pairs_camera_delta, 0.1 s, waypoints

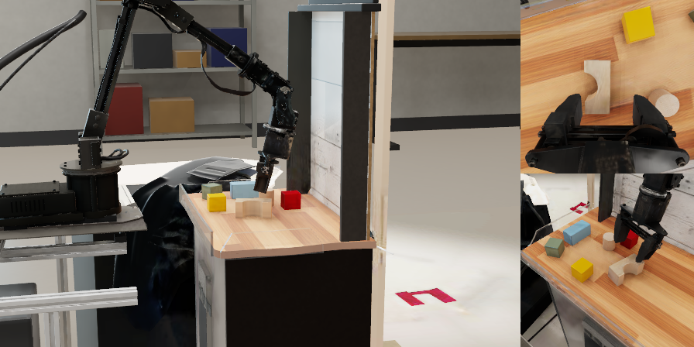R 4 14 1408, -21 96 20, 3 -20 98, 55. Camera 357, -1 -98 -20

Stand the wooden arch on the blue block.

position x=+4 y=+4 z=-9 rotation rx=+0.5 ry=-0.1 rz=+3.9 grip=+1
